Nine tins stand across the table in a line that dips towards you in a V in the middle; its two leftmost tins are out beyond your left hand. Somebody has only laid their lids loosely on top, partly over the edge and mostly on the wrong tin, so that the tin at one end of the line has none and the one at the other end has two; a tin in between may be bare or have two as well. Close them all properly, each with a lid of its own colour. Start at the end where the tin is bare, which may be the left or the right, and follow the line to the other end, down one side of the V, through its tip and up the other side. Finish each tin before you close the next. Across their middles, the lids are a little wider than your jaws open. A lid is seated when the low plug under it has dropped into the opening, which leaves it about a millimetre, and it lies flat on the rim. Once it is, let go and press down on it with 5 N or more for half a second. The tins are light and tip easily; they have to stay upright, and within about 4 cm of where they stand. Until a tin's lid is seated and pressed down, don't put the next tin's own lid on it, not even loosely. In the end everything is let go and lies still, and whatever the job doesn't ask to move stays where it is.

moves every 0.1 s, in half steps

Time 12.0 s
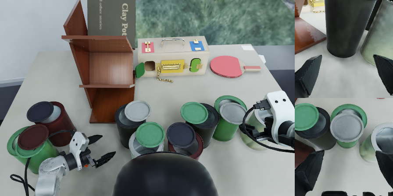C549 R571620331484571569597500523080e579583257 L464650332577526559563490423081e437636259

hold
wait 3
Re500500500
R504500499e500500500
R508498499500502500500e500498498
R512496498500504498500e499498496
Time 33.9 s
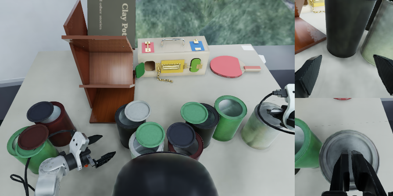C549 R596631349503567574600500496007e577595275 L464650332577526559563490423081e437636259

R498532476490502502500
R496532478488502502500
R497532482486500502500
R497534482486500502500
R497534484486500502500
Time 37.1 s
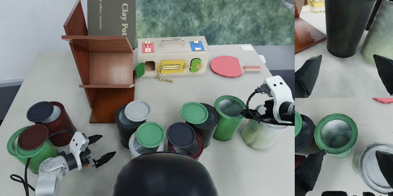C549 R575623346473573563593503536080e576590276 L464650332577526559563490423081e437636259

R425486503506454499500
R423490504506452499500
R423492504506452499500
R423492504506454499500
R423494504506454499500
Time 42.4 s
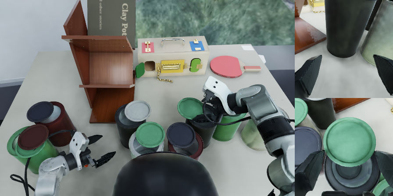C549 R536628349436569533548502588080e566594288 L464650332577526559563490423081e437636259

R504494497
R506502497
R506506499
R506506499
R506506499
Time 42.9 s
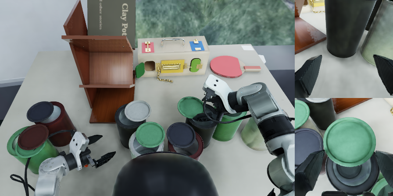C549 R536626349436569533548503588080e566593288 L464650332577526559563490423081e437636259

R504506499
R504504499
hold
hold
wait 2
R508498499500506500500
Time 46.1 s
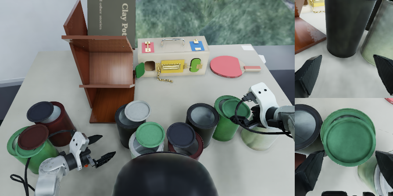C549 R570631347470572562591501543079e577593275 L464650332577526559563490423081e437636259

hold
hold
hold
hold
hold
R496498509
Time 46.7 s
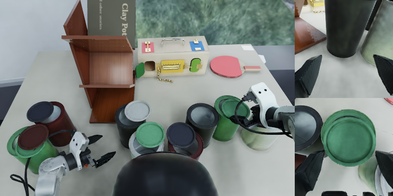C549 R570630347469571563590501543079e577593275 L464650332577526559563490423081e437636259

R491496516
R494496513
R502502510
R502506510
R500506510
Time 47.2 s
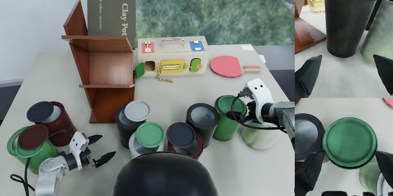C549 R567630351469571564590502543079e575594278 L464650332577526559563490423081e437636259

R501506506
R502504502
hold
R502502500500500498514
hold
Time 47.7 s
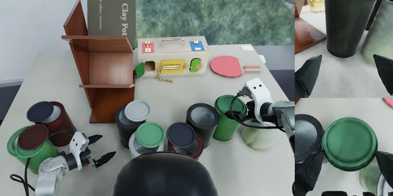C549 R567630351469571563590502543080e574594279 L464650332577526559563490423081e437636259

hold
R502504500
R502502500
R504500497
R503498493
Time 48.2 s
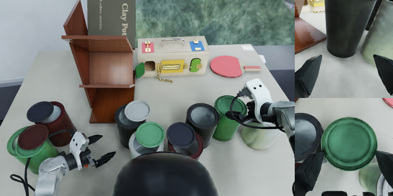C549 R568630351469571563591501542080e575594279 L464650332577526559563490423081e437636259

R503490495
R501484496
R500488498
R502496498
hold
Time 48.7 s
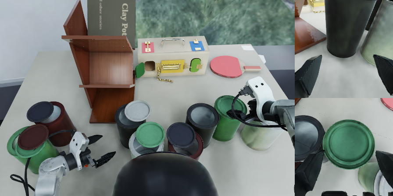C549 R568628351469571564590501543080e575593278 L464650332577526559563490423081e437636259

hold
hold
R500498502498502500460
R499496504498502500460
R494498513500500500460
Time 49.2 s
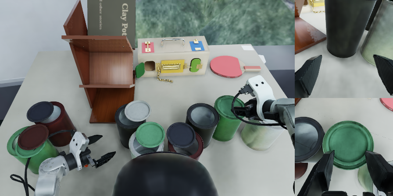C549 R568627351470571563591501542042e574593279 L464650332577526559563490423081e437636259

R489502518500500500460
R488504523500500500472
R490504524500500500489
R495510517
R500516510
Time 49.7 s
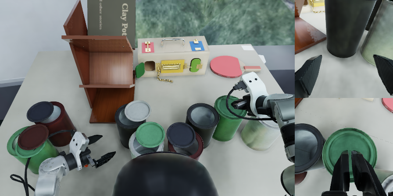C549 R565628355469571563591502542006e571593283 L464650332577526559563490423081e437636259

R501516506
R497518505
R495514507
R495510507
R492508501
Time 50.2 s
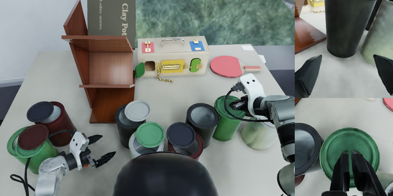C549 R565631357469571564591502542006e570594284 L464650332577526559563490423081e437636259

R489510494
R499512496
R508514501
R513514504
R512520498
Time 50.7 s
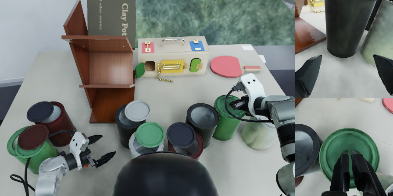C549 R565631357468569565590502543006e570595284 L464650332577526559563490423081e437636259

R508524490
R506528487
R503532483494504499500
R500534480492504499500
R500534480490502500500
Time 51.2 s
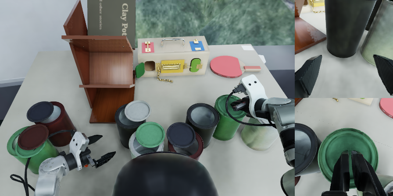C549 R566631357469567568590498543006e572596283 L464650332577526559563490423081e437636259

R501534482488502500500
R503534483486502501500
R503534483486502501500
R503534483486502501500
R501534484488502500500
R499534484488502500500
R501534484488502500500
R503534483486502501500
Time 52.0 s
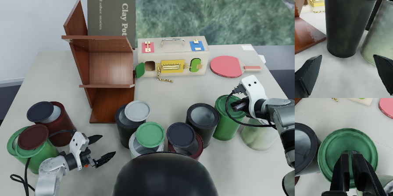C549 R566631357470567568590497543006e572596282 L464650332577526559563490423081e437636259

R503534483486502501500
R503534483486502501500
R499534484486500501500
R501532484486502501500
R499530486488500502500
R499530486488500502500
R499530486488502500500
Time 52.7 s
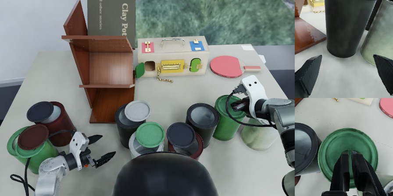C549 R566631357469567568590499543006e572596282 L464650332577526559563490423081e437636259

R499530486488502500500
R501530486488502500500
R501530486488502500500
R501530486488502500500
R501530486488502500500
R501530486488502500500
R502524487488502500500
R500516490488502500500
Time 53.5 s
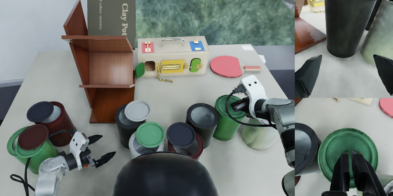C549 R566631357469567567591499542006e572595282 L464650332577526559563490423081e437636259

R499500492488502500500
R495482497492500499500
R493470493494498499540
R488456492498496498540
R467454477500486498540
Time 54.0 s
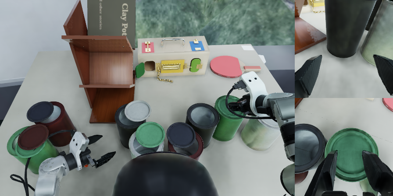C549 R565628355469572562591502542039e570593284 L464650332577526559563490423081e437636259

R450464460500480498540
R449476463500480498530
R436478463500478500514
R432482459500476500500
R426480452502474502500
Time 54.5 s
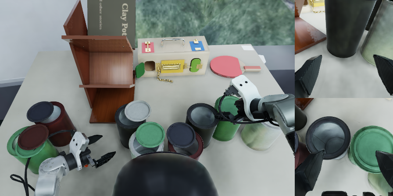C549 R556624346464575555584501554080e574590279 L464650332577526559563490423081e437636259

R424486449500472502500
R423488447500472500500
R423490447502472500500
R426494448502472500500
R430496452502474502500
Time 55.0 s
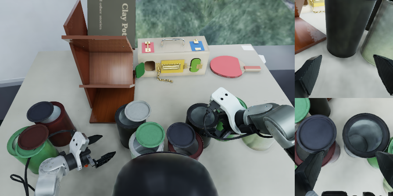C549 R540625333455578543571502570080e576589275 L464650332577526559563490423081e437636259

R440496460502478502500
R452494468502484502500
R461496476502488502500
R466498482502490502500
R469498487503490504500
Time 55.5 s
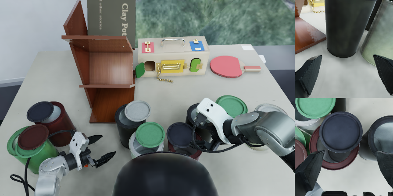C549 R532627326452579537563502578080e576589275 L464650332577526559563490423081e437636259

R474496490503492504500
R479494494505494503500
R481492497505496503500
R486496502505496503500
R487500504505498503500
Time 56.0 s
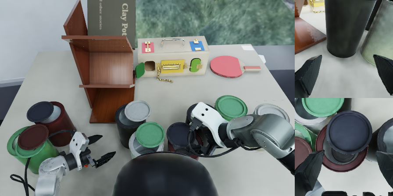C549 R529628324451580535561503580080e576590275 L464650332577526559563490423081e437636259

R489500506505498503500
R491498508505498503500
R491496508505498505500
R494494509505500503500
R493492507505500503500
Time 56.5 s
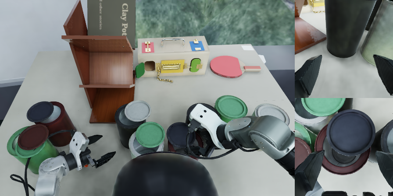C549 R528630324450580535560503580080e576591276 L464650332577526559563490423081e437636259

R495492507507500503500
R495490507505500503500
R495490507
R495490507
R497492505
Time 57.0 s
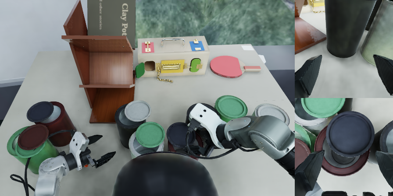C549 R528629324450579536560502580080e576591276 L464650332577526559563490423081e437636259

R496494503
R498496502
hold
hold
hold
R496506503
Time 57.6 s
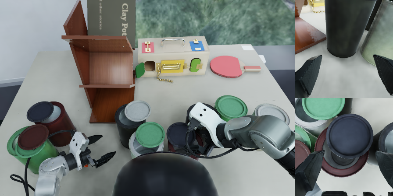C549 R528629325449578536560502580080e576591276 L464650332577526559563490423081e437636259

R495512505
R493516507
R494520509
R494518509
R497516509
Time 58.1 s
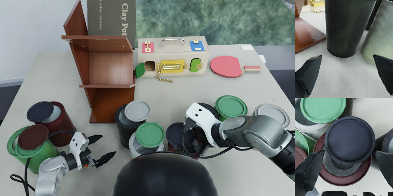C549 R525631326448578536559502580080e575592278 L464650332577526559563490423081e437636259

R502512510
R504510509
R501510508
R499508504
R499506504
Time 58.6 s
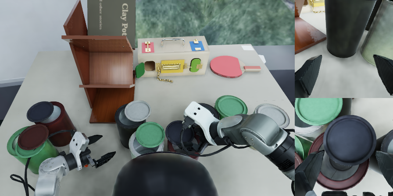C549 R525632328449578536560502580080e574593279 L464650332577526559563490423081e437636259

R498504502
R500504502500500498495
R500504500500500498495
R500502500500500498495
R500498500500500498506
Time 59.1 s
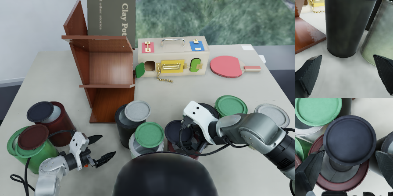C549 R524632329448577537560502580079e574593280 L464650332577526559563490423081e437636259

R502490500
R502484500
R502478498
R501478496
R499486496
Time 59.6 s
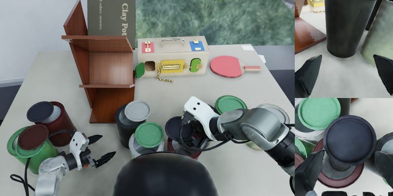C549 R525627329449578537560500580079e573591280 L464650332577526559563490423081e437636259

R502494498
hold
hold
hold
hold
R513498506
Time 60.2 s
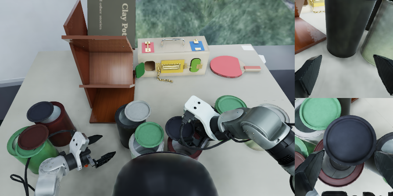C549 R525627329449578536560502580079e573591280 L464650332577526559563490423081e437636259

R527496513
R552494527
R568496537
R568498537
R568504537
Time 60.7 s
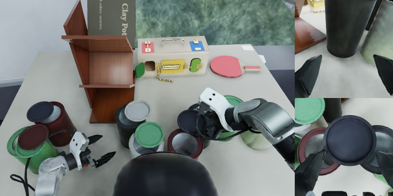C549 R534625334448577536560503580079e574590279 L464650332577526559563490423081e437636259

R563506531
R560508530
R549508526
R531506517
R524508512
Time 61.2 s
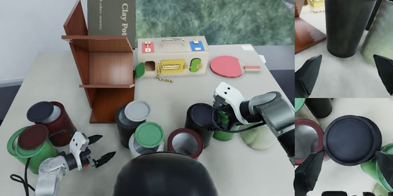C549 R545626340448577537560502580079e573590280 L464650332577526559563490423081e437636259

R520510511
R520512511
R518514509
R515512505
R507516505
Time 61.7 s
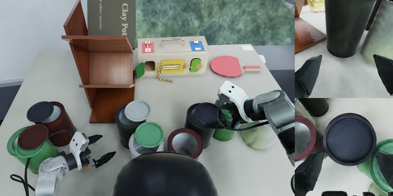C549 R548627342448577538560502580079e573591280 L464650332577526559563490423081e437636259

R502520502
R500518500
R500514500
R498512500
R500510500
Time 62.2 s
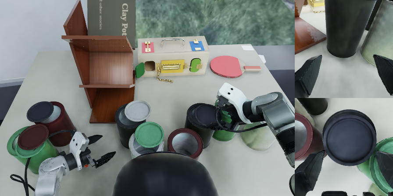C549 R548629343449577537560502580079e573592281 L464650332577526559563490423081e437636259

R500506498
R502506498
R500506498
R500506498
R502504498
hold
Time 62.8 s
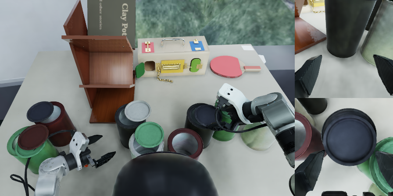C549 R548630343449578537560502580079e573592281 L464650332577526559563490423081e437636259

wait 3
R494498503
R491496506
R486500511
R486502511
R492504510
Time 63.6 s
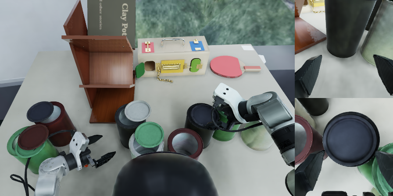C549 R546631343448578536560502580079e572593282 L464650332577526559563490423081e437636259

R497500507
R497500505
R497498505
R496498503
R498498502500500500514
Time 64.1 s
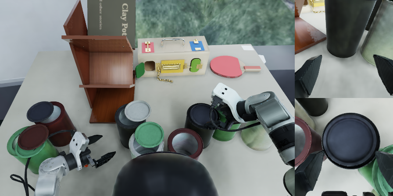C549 R545631344449578536560502580079e571593283 L464650332577526559563490423081e437636259

hold
hold
hold
hold
hold
R504498499
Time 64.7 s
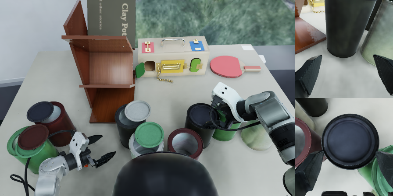C549 R545631344449578537560502580080e571593283 L464650332577526559563490423081e437636259

R506498497
R506490497
R504482499
R502486500
R504496499
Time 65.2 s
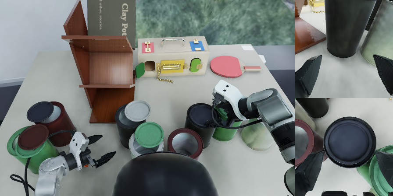C549 R546628344448577537560502580080e571592283 L464650332577526559563490423081e437636259

hold
hold
hold
hold
R498498500500502498460
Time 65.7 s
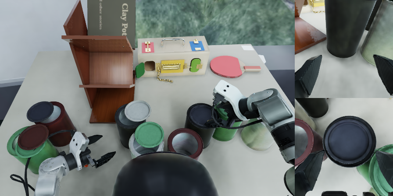C549 R546628344449578537560502580074e571592283 L464650332577526559563490423081e437636259

R496496503500502498460
R487496506500500500460
R479498510500498500460
R477502510500500500472
R482504511500502500489
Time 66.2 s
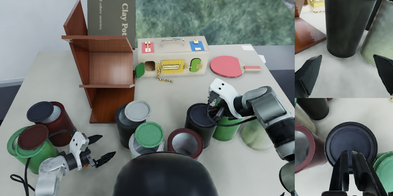C549 R543628345449578536560502580007e569591284 L464650332577526559563490423081e437636259

R487508508
R491510508
R496512509
R494514509
R494510511
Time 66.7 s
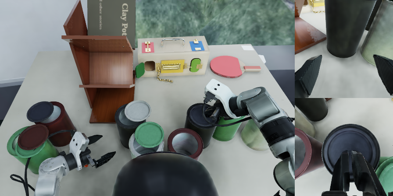C549 R541630347449578536560502580006e568593286 L464650332577526559563490423081e437636259

R496508511
R505510507
R513508506
R502512498
R491514494
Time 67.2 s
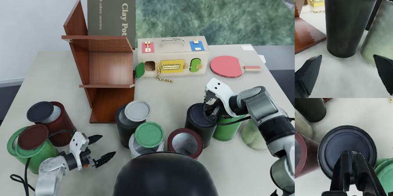C549 R541631349449577538560501580006e567593287 L464650332577526559563490423081e437636259

R486514490
R492518487
R498522486
R501526486494498501500
R506528487492500501500
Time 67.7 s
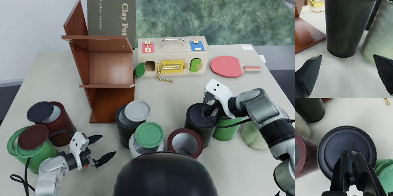C549 R541631349449576541560498580006e568594286 L464650332577526559563490423081e437636259

R510532486492500499500
R512532486490500500500
R510532486489502498500
R509532484487502498500
R507530484487502498500
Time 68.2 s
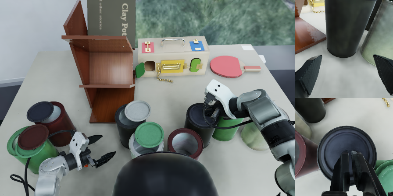C549 R541631349447575541559497581006e569594285 L464650332577526559563490423081e437636259

R510530486487504498500
R507532484487504498500
R507532484487502498500
R507530484487504498500
R510530486487504498500
R507532484487504498500
R510532486487504498500
R510530486487504498500
R510530486487504496500
R507532484487502496500
R506524487487502496500
R504516489489502498500
R500498490489502498500
R499482492491502497500
R496468487493500497540
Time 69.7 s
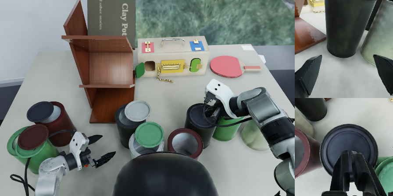C549 R541630347449577537560501580006e568593286 L464650332577526559563490423081e437636259

R491456481498496500540
R484468454498490500540
R475478431498484500540
R467484431498482502530
R461488428498478502514
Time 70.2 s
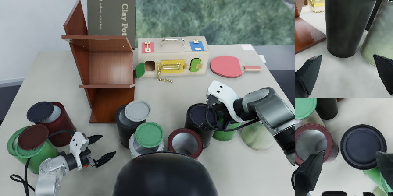C549 R540623339448578534555501583078e572588281 L464650332577526559563490423081e437636259

R462494426498478502500
R463494417500478502500
R469496443500484502500
R469498441498484502500
R470502434498482502500
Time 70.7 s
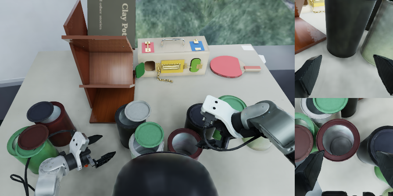C549 R533622323444579526543501590080e577587273 L464650332577526559563490423081e437636259

R469504418498480502500
R471502442501484504500
R469502443501482504500
R471506440499482504500
R474508434498482502500
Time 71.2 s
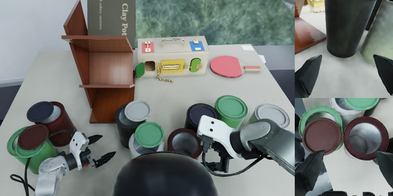C549 R529623310441578519532501595080e579586265 L464650332577526559563490423081e437636259

R476508443498486502500
R478510455498488502500
R481510463498490502500
R484510470498492502500
R487508474498494502500
